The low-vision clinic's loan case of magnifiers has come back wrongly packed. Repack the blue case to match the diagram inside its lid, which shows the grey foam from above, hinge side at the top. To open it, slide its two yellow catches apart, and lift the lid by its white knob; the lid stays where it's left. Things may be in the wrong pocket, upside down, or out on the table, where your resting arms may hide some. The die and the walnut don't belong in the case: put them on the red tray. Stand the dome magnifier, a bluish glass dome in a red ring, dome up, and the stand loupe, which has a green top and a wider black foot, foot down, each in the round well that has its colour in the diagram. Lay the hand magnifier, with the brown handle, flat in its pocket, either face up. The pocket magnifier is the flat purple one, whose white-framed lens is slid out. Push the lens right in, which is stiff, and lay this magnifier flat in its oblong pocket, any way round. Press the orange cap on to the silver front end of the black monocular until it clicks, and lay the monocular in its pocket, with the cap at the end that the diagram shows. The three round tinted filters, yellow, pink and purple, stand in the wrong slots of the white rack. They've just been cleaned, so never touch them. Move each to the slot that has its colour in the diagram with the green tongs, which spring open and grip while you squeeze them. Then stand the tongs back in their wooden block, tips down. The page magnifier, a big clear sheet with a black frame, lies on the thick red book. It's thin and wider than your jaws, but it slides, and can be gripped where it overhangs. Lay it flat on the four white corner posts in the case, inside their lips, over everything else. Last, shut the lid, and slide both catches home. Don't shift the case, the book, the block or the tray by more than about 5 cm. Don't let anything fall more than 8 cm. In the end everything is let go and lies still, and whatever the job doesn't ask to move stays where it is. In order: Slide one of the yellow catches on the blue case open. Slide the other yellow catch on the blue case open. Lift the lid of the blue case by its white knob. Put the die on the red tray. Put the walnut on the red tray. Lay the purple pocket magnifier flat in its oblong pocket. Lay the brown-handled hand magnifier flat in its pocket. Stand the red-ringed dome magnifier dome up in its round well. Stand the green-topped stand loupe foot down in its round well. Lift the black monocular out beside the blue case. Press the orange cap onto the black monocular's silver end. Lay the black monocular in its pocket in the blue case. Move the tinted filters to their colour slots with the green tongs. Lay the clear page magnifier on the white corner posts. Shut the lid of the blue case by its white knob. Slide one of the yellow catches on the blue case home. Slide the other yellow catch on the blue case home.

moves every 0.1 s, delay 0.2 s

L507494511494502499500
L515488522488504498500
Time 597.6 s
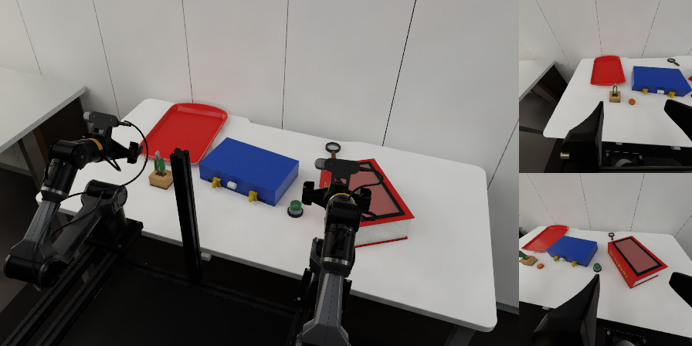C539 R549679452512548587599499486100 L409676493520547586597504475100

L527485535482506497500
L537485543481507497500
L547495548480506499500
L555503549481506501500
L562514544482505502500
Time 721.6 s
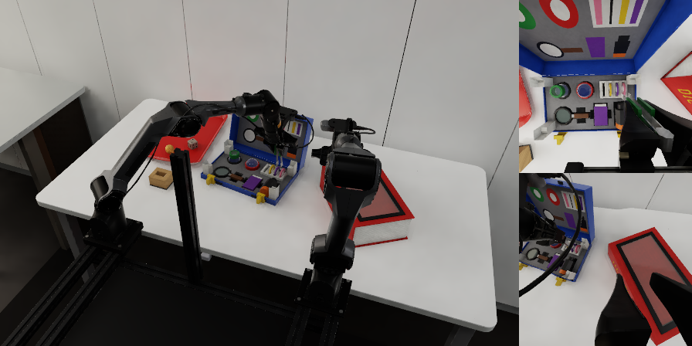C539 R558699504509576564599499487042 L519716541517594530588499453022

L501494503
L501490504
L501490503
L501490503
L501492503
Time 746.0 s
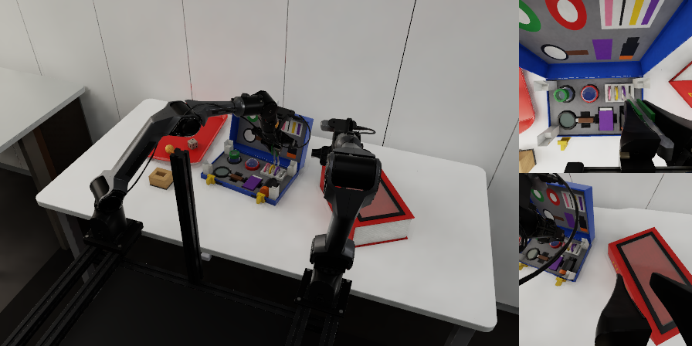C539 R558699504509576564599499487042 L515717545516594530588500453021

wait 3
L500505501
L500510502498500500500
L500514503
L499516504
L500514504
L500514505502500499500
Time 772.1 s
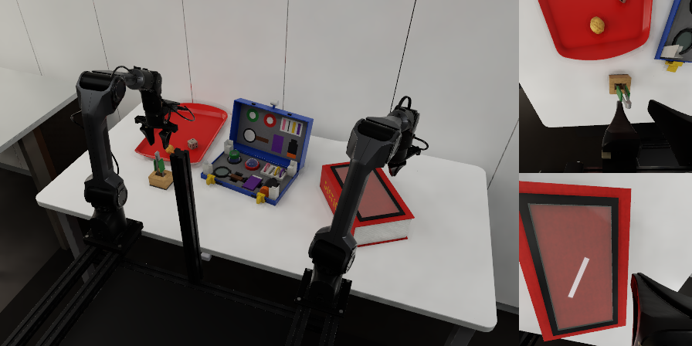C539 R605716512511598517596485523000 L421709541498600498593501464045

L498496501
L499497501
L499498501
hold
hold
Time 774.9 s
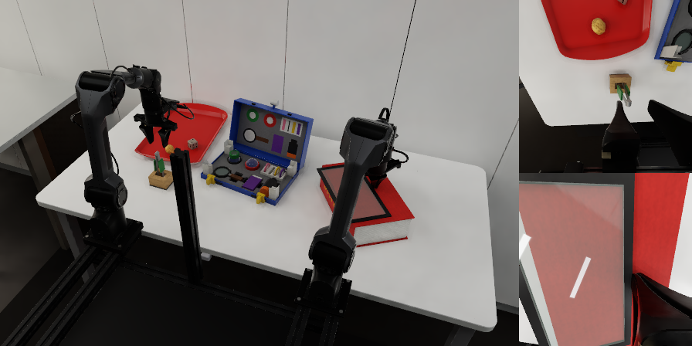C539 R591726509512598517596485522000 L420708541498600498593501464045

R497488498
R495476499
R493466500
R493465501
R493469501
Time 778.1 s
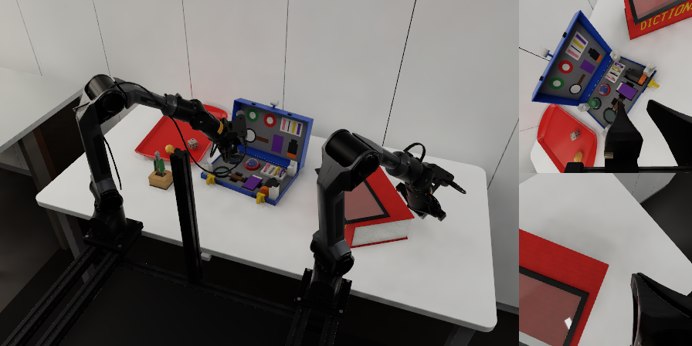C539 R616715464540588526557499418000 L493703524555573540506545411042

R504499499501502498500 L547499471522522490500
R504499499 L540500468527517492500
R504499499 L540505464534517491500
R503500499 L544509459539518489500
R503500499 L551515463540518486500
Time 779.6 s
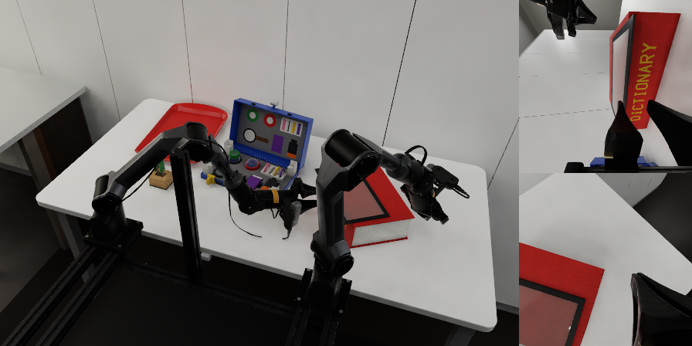C539 R617714464543586527554500416000 L547724497597510524490599497042

L500496500
L500497500
L500498500
hold
hold
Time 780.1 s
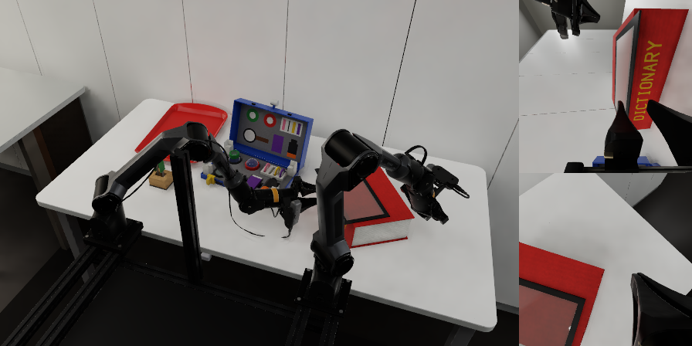C539 R617714464543586527554500416000 L547722498597508524493600497042

hold
L503501498
L505502497500501500500
L511502499
L515502500
L518503502
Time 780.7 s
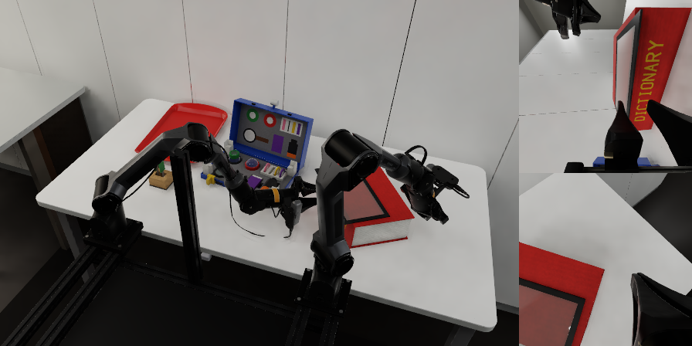C539 R617714464543586527554500416000 L548722498597506524494600498042

L519505503
L519506504
L517506504
L511505503
L505504502
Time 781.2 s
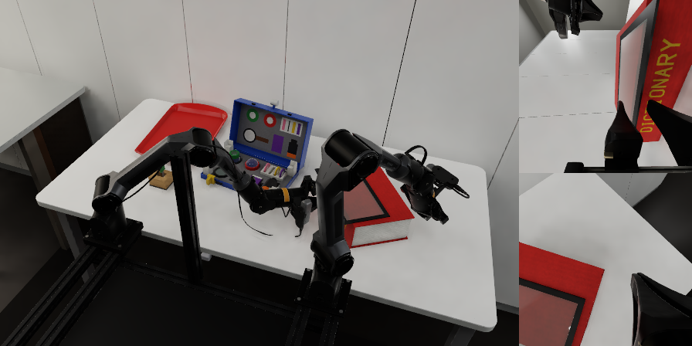C539 R617714464543586527554500416000 L556723499597505523495600498042

L501497501
L500490501
L500487501499500502474
L500486501499499502474
L499496500499500502470
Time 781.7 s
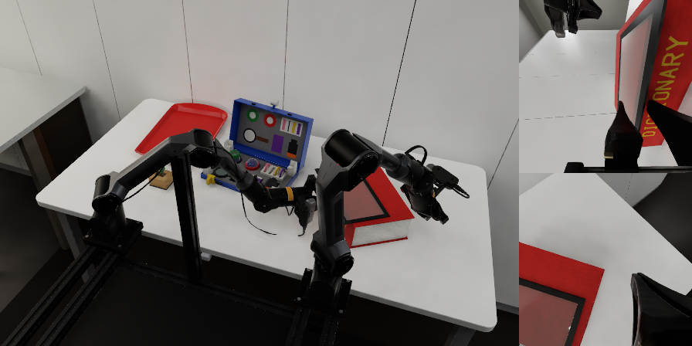C539 R617714464543586527554500416000 L558721500597506523494600498030

L498504500500500501482
L498504500
L498503500
L499502500
L499502500
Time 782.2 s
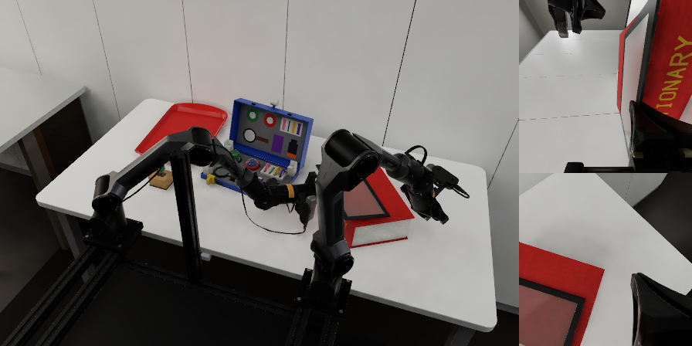C539 R617714464543586527554500416000 L558720500597506523494600498003

L499502500
L499502500
L499502500
L499502500
L499502500
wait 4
L499489501
L498479502499499501498
L490467509499497501498
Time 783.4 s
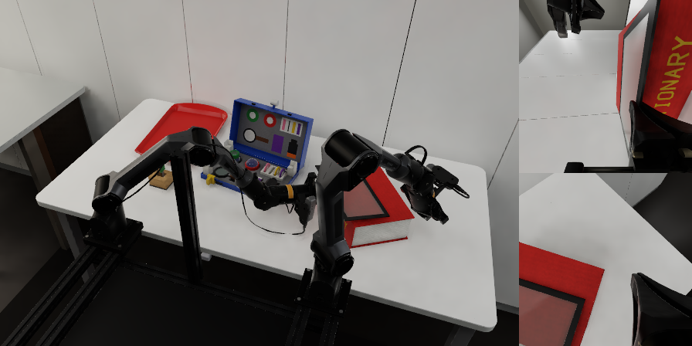C539 R617714464543586527554500416000 L557720500597507523493600498003

L483456516499496500498
L474450522499494499498
L468448526499493498498
L463451525499493498498
L461455523499493499498
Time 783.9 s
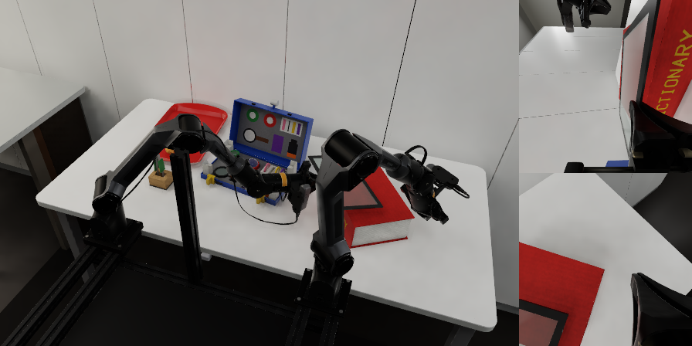C539 R617714464543586527554500416000 L549709504596513527488599495003

L458459520499493499498
L456461518499493499498
L453468515499492499498
L450473513499491499498
L448481514498489500498
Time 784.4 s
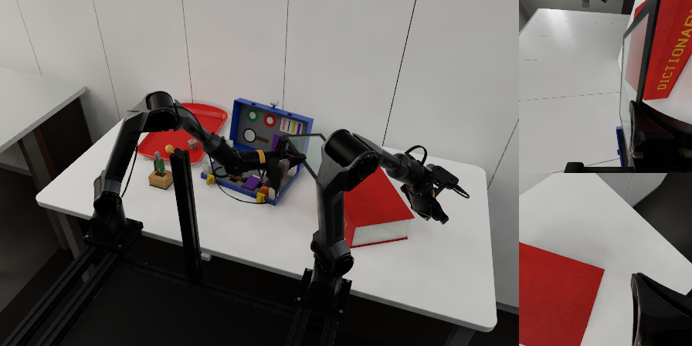C539 R617714464543586527554500416000 L530695511592516536486599492003

L447486517498488500498
L449492522497485500498
L450497526497483501498
L455506531496480502498
L460513534496478503498
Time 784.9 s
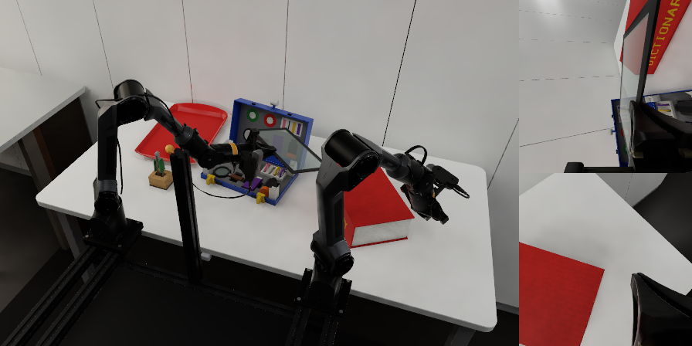C539 R617714464543586527554500416000 L508695516584523549482597484003

L467520536496476503498
L471524538496476504498
L477530539496476505498
L482533538496476505498
L487526531498480504498
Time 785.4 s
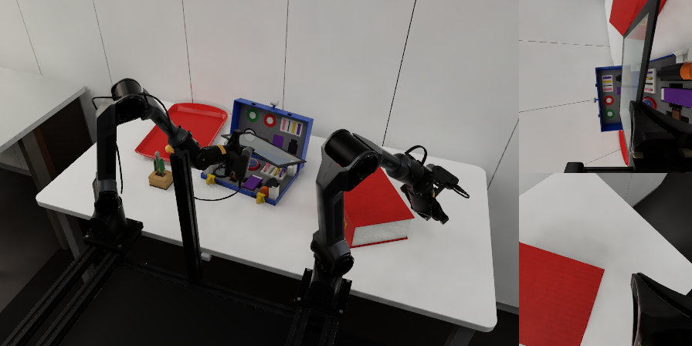C539 R617714464543586527554500416000 L493707529562536570480593470003

L488520524500483503498
L494507515502490501498
L499498509502494499498
L503492507503497498498
L504490506503499497498
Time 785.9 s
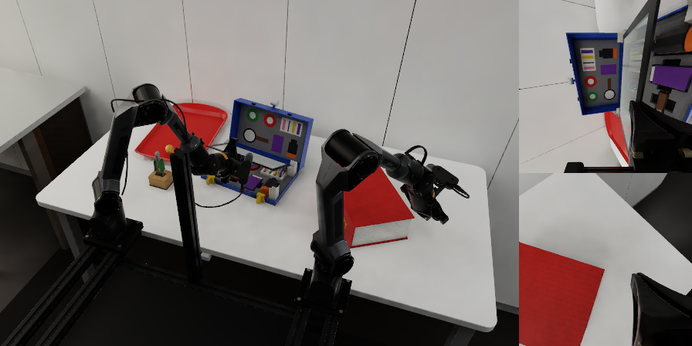C539 R617714464543586527554500416000 L487718536544543579479590462003

L504491505503499497498
L504491505503499497498
L504492504502499498498
L503495503
L501498501
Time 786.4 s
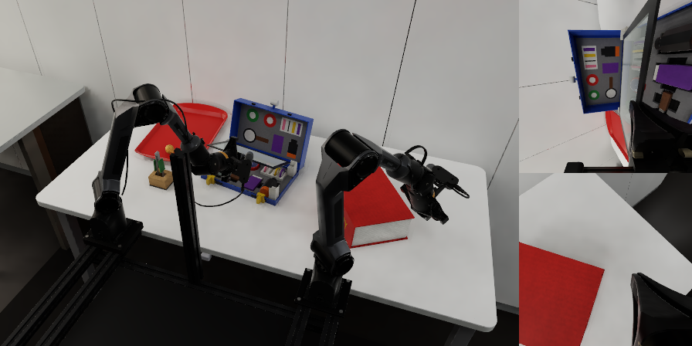C539 R617714464543586527554500416000 L488716537544541580481591464003

hold
hold
hold
hold
hold
hold
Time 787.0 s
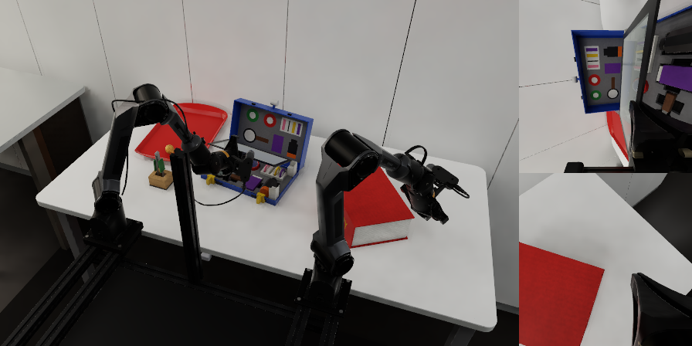C539 R617714464543586527554500416000 L488715538544540580481592464003

L501504499500501499498
L502508499
L502511499
L502514498
L502514498
L501514499
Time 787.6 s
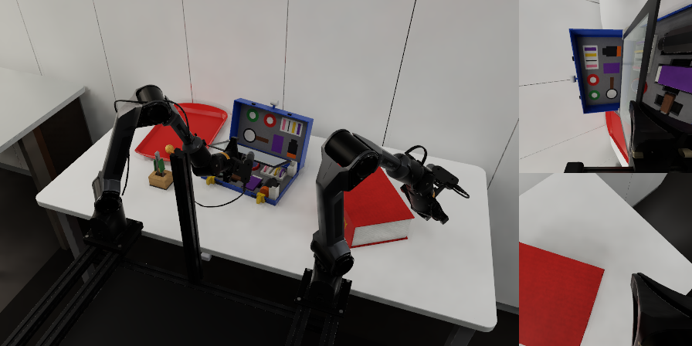C539 R617714464543586527554500416000 L488718538543540581482592464003

L501509499
L501505498
L501502498500502500514
L501502499500501500512
L501510498500501500540
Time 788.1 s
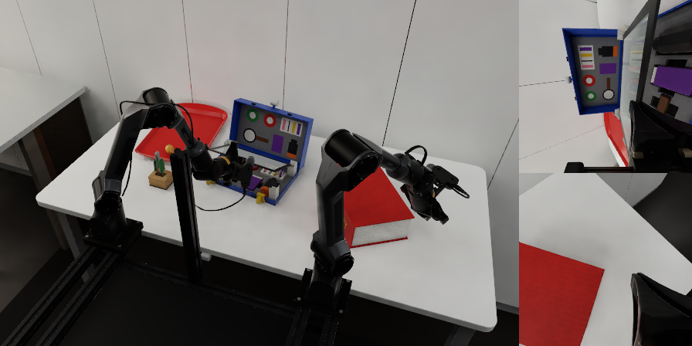C539 R617714464543586527554500416000 L489721538544540581483592464006

L501518496500502500537
L501523497499501500532
L501524498499501500514
L500522496499501500510
L500520495499501500506
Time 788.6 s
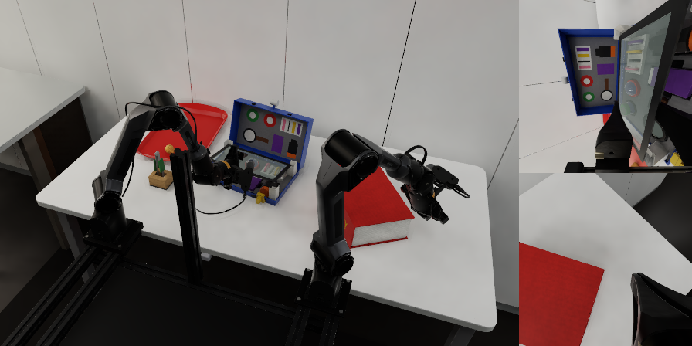C539 R617714464543586527554500416000 L488726538544539581483592465059

L500513495
L501508495
L502506495
L502506495
L502506495
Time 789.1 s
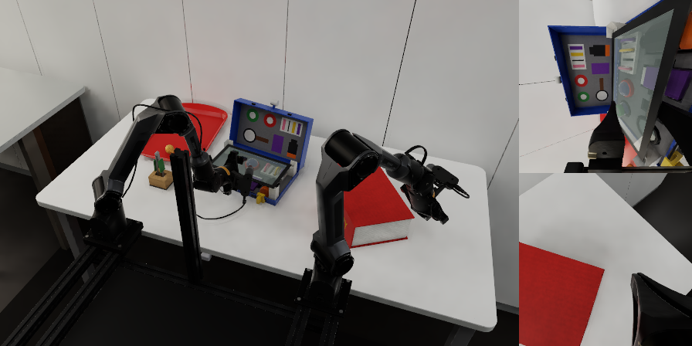C539 R617714464543586527554500416000 L488730538544538581484592465064

L501505496
L500503497
L500503498
L499502499
L499502499
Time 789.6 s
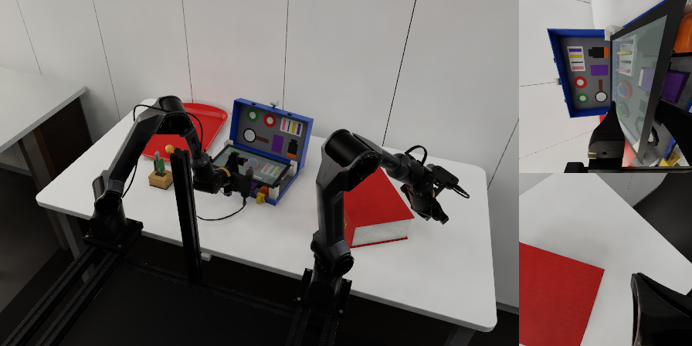C539 R617714464543586527554500416000 L489731537545539581483592465064

L499502499
L499502499
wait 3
L493496491
L487492482
L484487477
L484483478
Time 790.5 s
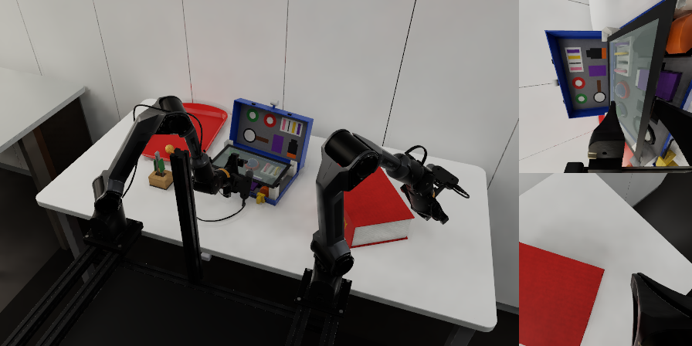C539 R617714464543586527554500416000 L487731533545541579480591464064

L494471492499498495492
L504460506497498493492
L521447515490499486495
L533441519484500481500
L549441519478501474500
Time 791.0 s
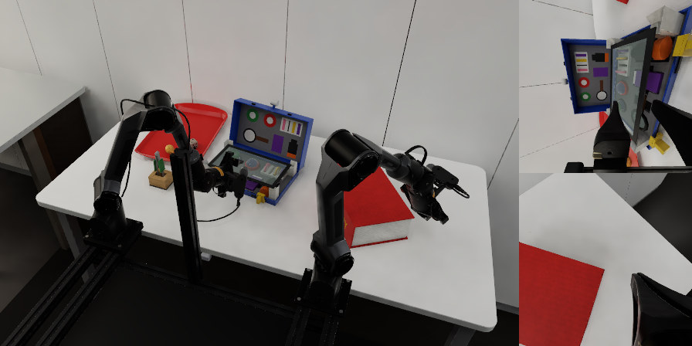C539 R617714464543586527554500416000 L487720529549542577486590459057

L560445516474502470500
L566453514470503468500
L568458512468503468500
L560458523467498470500
L551456534465494473500
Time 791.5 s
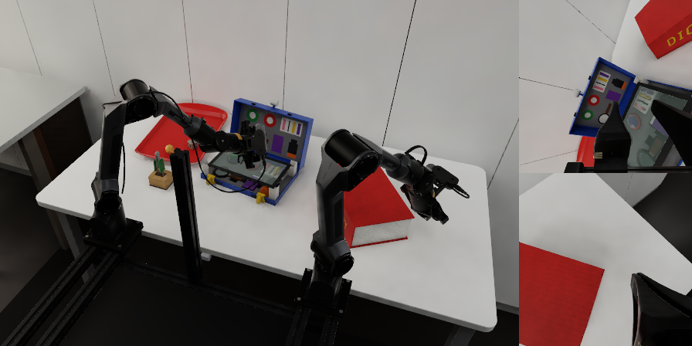C539 R617714464543586527554500416000 L511700536568543559520568429056

L527460549463484481500
L509466554464480489500
L497480543474482496500
L482483547481475497500
L473482554485469495500
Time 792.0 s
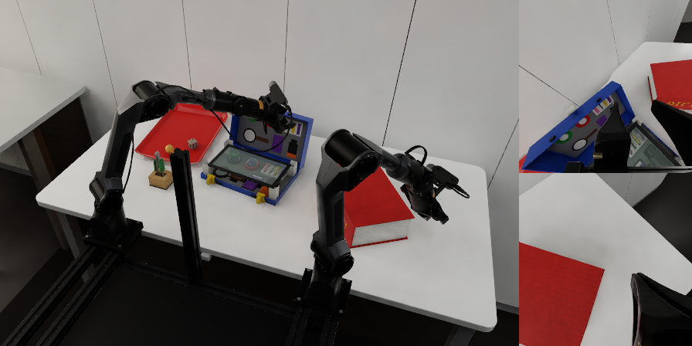C539 R617714464543586527554500416000 L524686553570551551548520414056

L467489560488463492500
L463497562491461491500
L470510547495468492500
L478517533498476493500
L488510518501486495500
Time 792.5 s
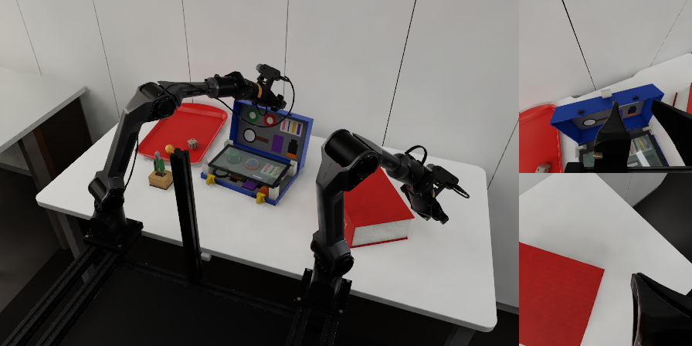C539 R617714464543586527554500416000 L512686573546557569582503443056

L495503508501494497500
L498497504
L500496502
L500496501
L500496501
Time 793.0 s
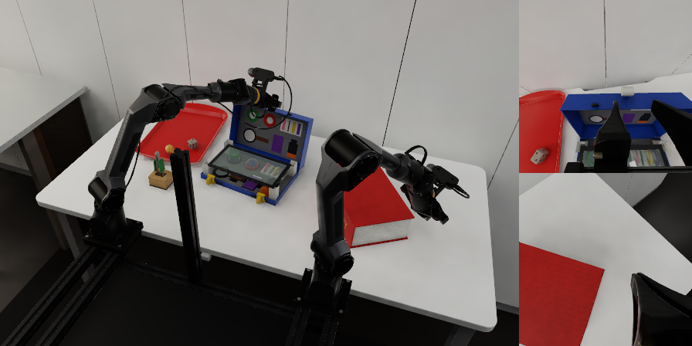C539 R617714464543586527554500416000 L509690577539555574589500454056

L500496501
L500496501
L500496501
L500497501
L500497501
L501497501
L501497500
L501497500
L500497500
L500497500
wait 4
L504504507
L507508514
L510515520
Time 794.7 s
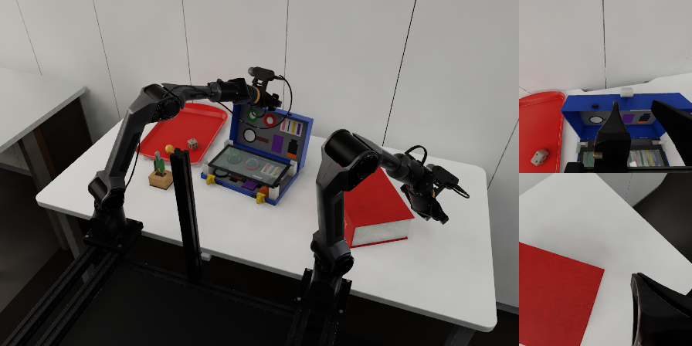C539 R617714464543586527554500416000 L510689577540554574588500453056

L510522523
L509524521
L507522519499499501500
L503517512
L500513507
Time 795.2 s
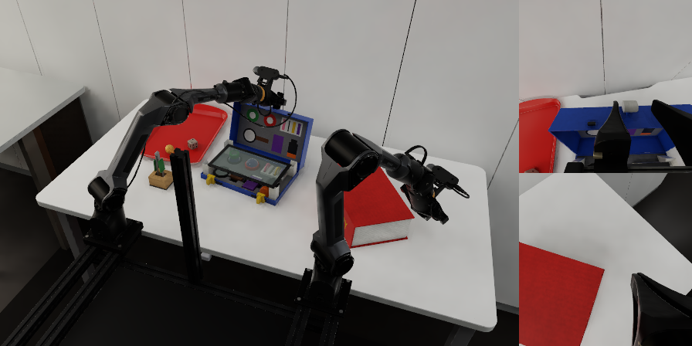C539 R617714464543586527554500416000 L515693586541552575588499452056

L499510503
L498508501
L497509501498498502500
L497509501498498502500
L497509501498499502460
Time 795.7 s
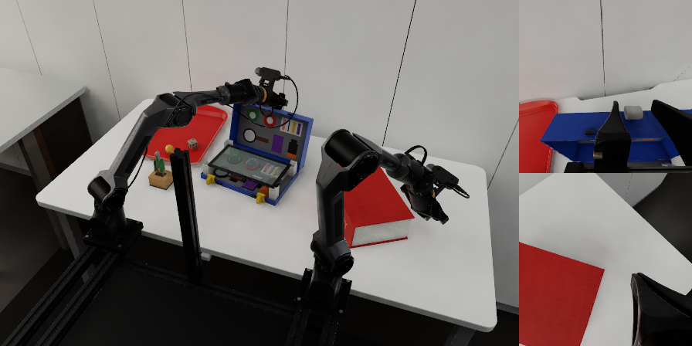C539 R617714464543586527554500416000 L516694587541552575588499452056

L498509500498499502460
L499506500499499501472
L499503500499499501491
L499503500500500501491
L498503500499500500491
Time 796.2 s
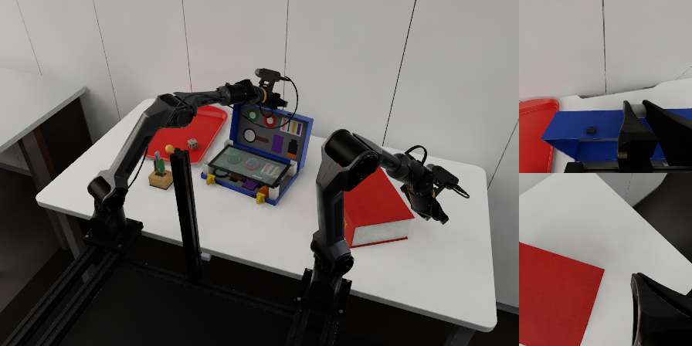C539 R617714464543586527554500416000 L515695587540553575588499453024

L499503500
L500503499
L499502499
L499502499
L500502499
L500502499
L500502499
L500502500
L500502500
L500502500
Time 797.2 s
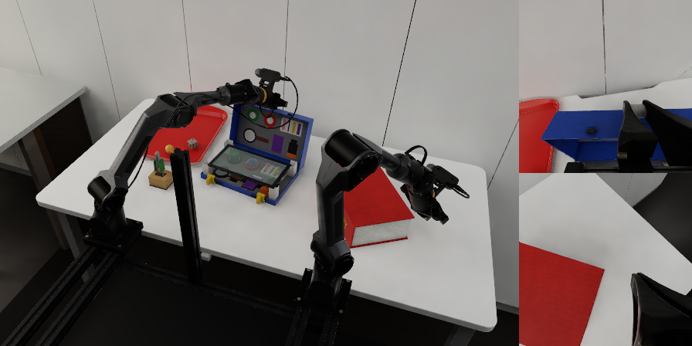C539 R617714464543586527554500416000 L515695587540553575588499453024

hold
L496499490498500502490
L492496480495500503490
L486494472492500505490
L482494469491499506490
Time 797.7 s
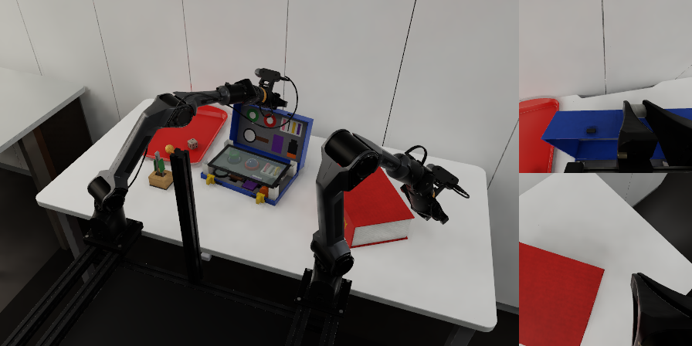C539 R617714464543586527554500416000 L514694585540555574588499452024

L481495466490499506490
L480497465490499506490
L481500465490499506490
L481502465490499506490
L480505465490499506490
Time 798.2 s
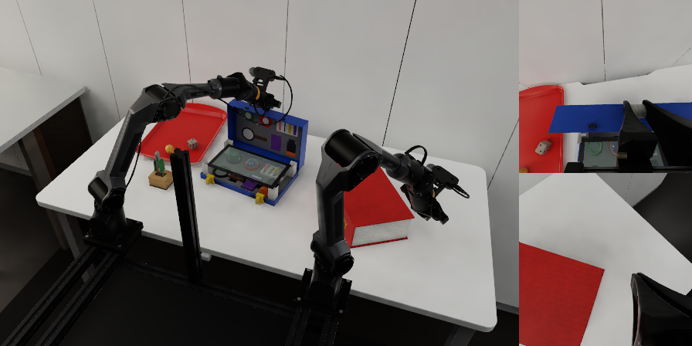C539 R617714464543586527554500416000 L507691573537565566588499452024

L481507465490499506490
L481510465490499506490
L481512465490499506490
L481515464490499506490
L481517464490499506490
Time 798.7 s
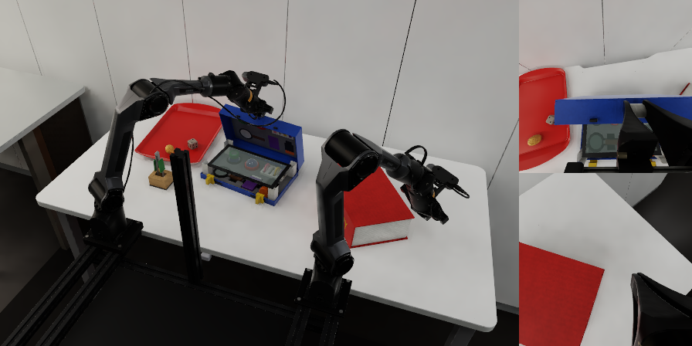C539 R617714464543586527554500416000 L500692559532575558588499452024

L481520465490499506490
L482522466490499506490
L483524468491499505490
L484525469491499505490
L485526472492499505490
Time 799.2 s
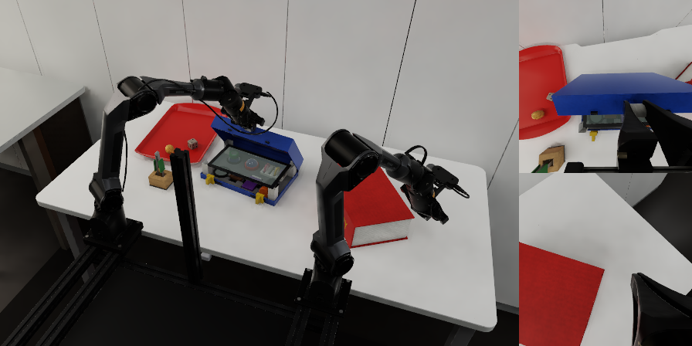C539 R617714464543586527554500416000 L492698546526584548588500452024

L487527474492499505490
L488528476492499504490
L489528478493499504490
L491529480494499503490
L492529482494499503490
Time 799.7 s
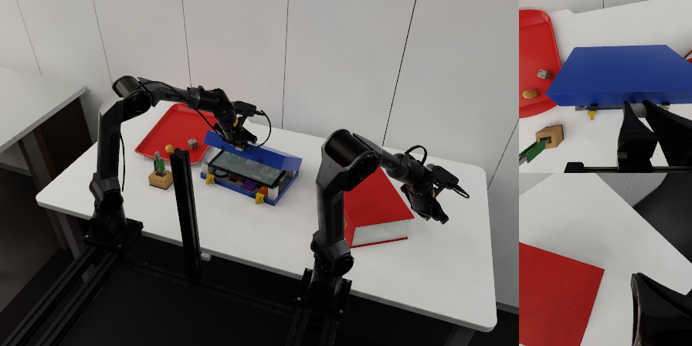C539 R617714464543586527554500416000 L486709534520591537588500453024

L493530483494499503490
L493531484494499503490
L494532486495499503490
L495533487495499503490
L496532489495499503490
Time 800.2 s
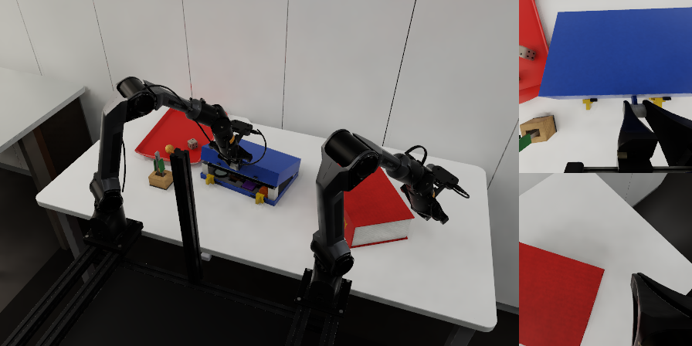C539 R617714464543586527554500416000 L482723527515595529588500453024

L497531490495499503490
L498528492496499502490
L499527494497499501490
L499517495
L500509496
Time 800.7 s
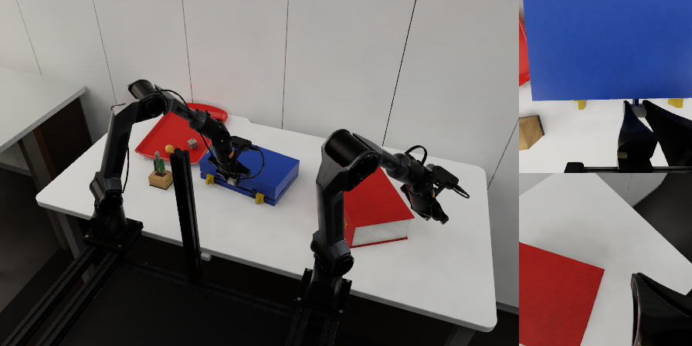C539 R617714464543586527554500416000 L480735524512597523588500453024

L500506497
L500506497
L500506497499499501517
L500506497499499501517
L501505498500500500511
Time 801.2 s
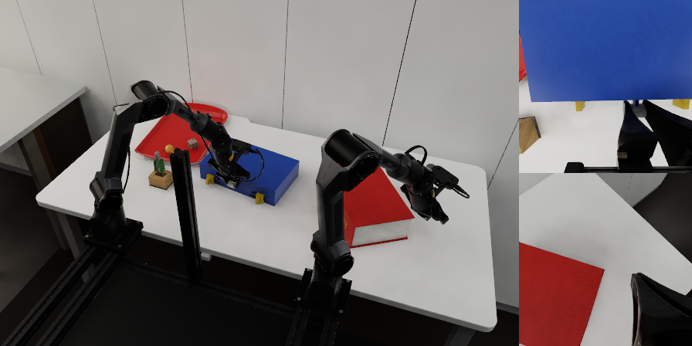C539 R617714464543586527554500416000 L480736524512597522588500453029

L505497502
L502492494502502498500
L495490485
L490490479
L489491479
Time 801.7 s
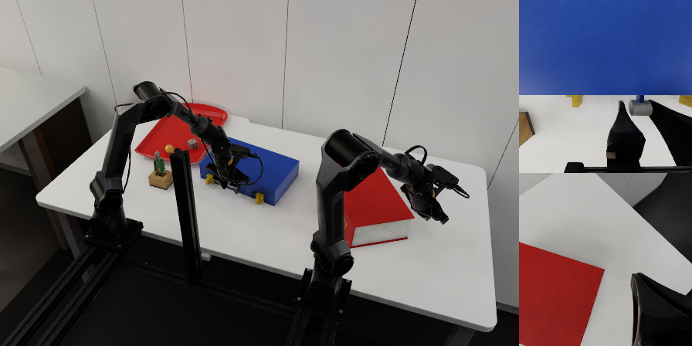C539 R617714464543586527554500416000 L478738520510597520589500455039

L494492488
L498494496
L502494502
L502495503
L502495503
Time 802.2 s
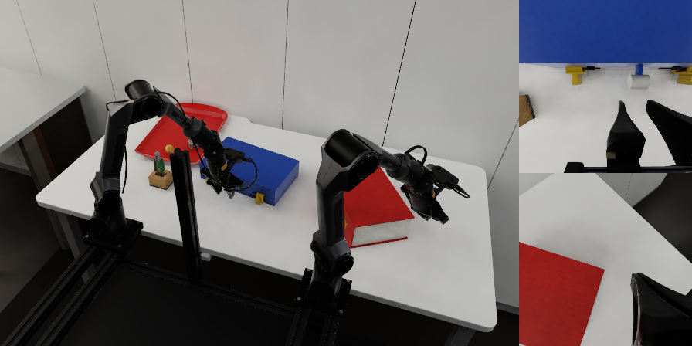C539 R617714464543586527554500416000 L475737514510597521589500455039

L502495503
L502496502
L501498501
hold
hold
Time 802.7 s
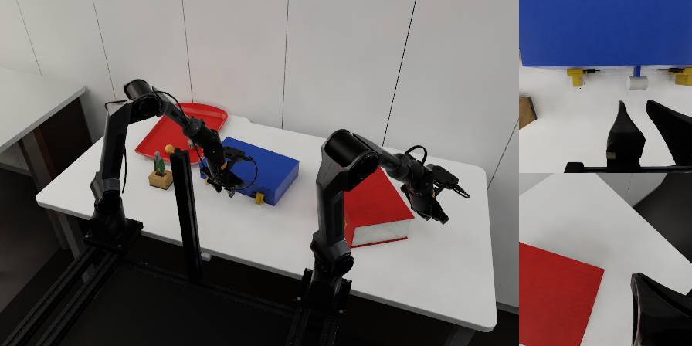C539 R617714464543586527554500416000 L475736514511597522589500454039

hold
hold
L507504492500492500530
L514508484499484500530
L522513474499475500540
L526517470499470501532
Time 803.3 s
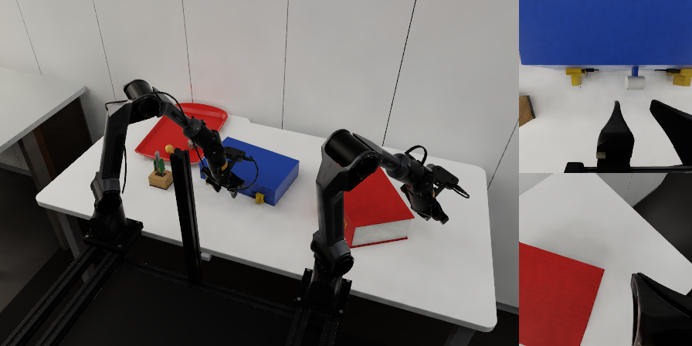C539 R617714464543586527554500416000 L478736512511597523591499459067

L522516473499472502518
L517513479499476502500
L511509498500485502500
L508507513500491502500
L507505522500496503500
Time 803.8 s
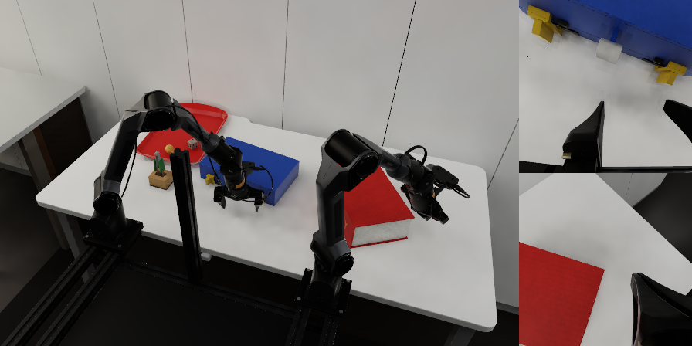C539 R617714464543586527554500416000 L489741502505597524600497491098

L507505525500498503500
L496504521500499503500
L487504515
L480504512
L477503512
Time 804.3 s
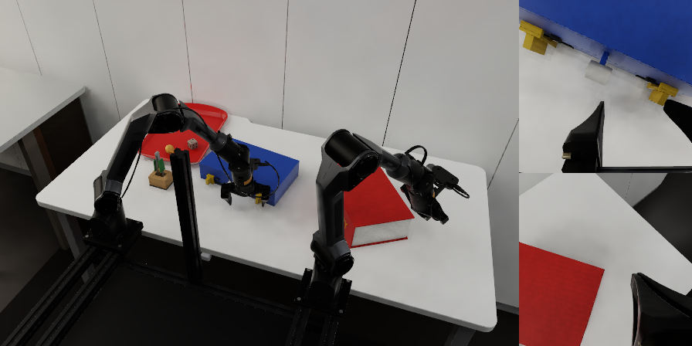C539 R617714464543586527554500416000 L491742509504597526600498493098

L478502512
L478502512
L484502508
L489502505
L493502503
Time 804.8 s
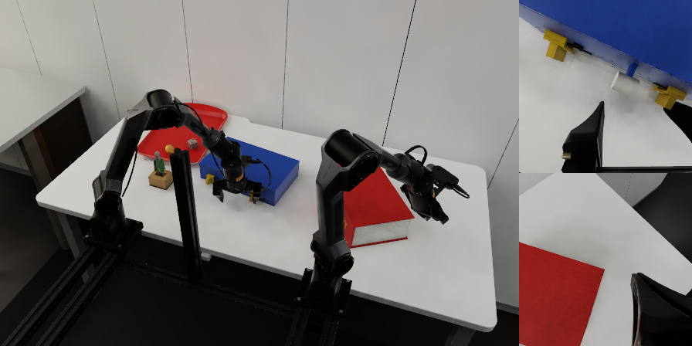C539 R617714464543586527554500416000 L484743513503597525600498494098

L493502503
L490501490
L487500476
L474500481500512503500
L465500491501525503500
